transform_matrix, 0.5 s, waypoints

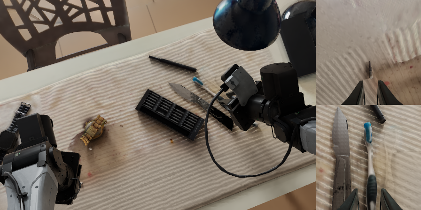R 361 -184 42, 58 30 -76, 46 -89 0, 25. L 304 224 49, 0 -1 -100, 90 -43 1, 16. Camera 159 71 824, 30 -11 -95, -35 -94 0
right matrix: 0.674 0.457 0.581 0.361 0.343 -0.889 0.302 -0.184 0.655 -0.005 -0.756 0.042; gripper: 0.025
left matrix: 0.434 0.901 0.003 0.304 0.901 -0.434 -0.008 0.224 -0.006 0.006 -1.000 0.049; gripper: 0.016

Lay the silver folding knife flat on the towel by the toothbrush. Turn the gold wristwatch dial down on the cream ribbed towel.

right matrix: 0.657 0.477 0.584 0.366 0.355 -0.879 0.318 -0.183 0.665 -0.002 -0.747 0.049; gripper: 0.023
left matrix: 0.434 0.901 0.002 0.304 0.901 -0.434 -0.008 0.224 -0.006 0.006 -1.000 0.049; gripper: 0.015
